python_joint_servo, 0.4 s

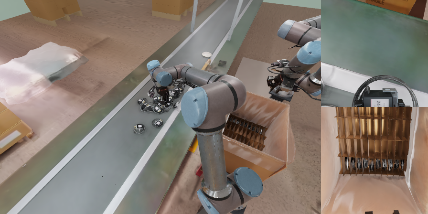R joints 160 -78 76 -69 -101 -207, 85 -8 375, 7 -37 -93, 98 18 1, 24. L joints 64 -59 81 -98 -102 -49, 591 301 163, -29 -8 -95, -42 90 6, 39. Camera 143 874 958, 44 -49 -75, -76 -65 -2
right.servo_j([2.798, -1.355, 1.319, -1.208, -1.759, -3.613])
right.gripper.move(0.024)
left.servo_j([1.115, -1.029, 1.408, -1.708, -1.776, -0.860])
left.gripper.move(0.039)

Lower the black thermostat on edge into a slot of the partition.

left.servo_j([0.934, -1.011, 1.421, -1.374, -2.070, -1.041])
left.gripper.move(0.000)
